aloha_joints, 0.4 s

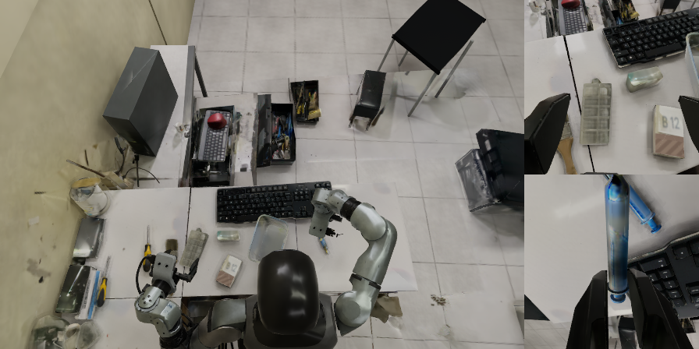R joints -111 -49 115 14 5 -22 69, 288 -156 111, -7 -25 -97, 44 86 -25, 13. L joints 15 40 77 -50 -14 79 -84, 156 289 210, 77 -28 -57, -32 -95 4, 82. Camera 15 49 1096, 40 1 -91, -2 -100 -2
[0.257, 0.693, 1.339, -0.869, -0.250, 1.375, -1.470, 1.00, -1.937, -0.851, 2.005, 0.250, 0.095, -0.382, 1.198, 0.16]

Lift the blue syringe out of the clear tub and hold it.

[0.257, 0.693, 1.339, -0.869, -0.250, 1.375, -1.470, 1.00, -1.947, -0.955, 2.115, 0.257, 0.090, -0.499, 1.165, 0.00]
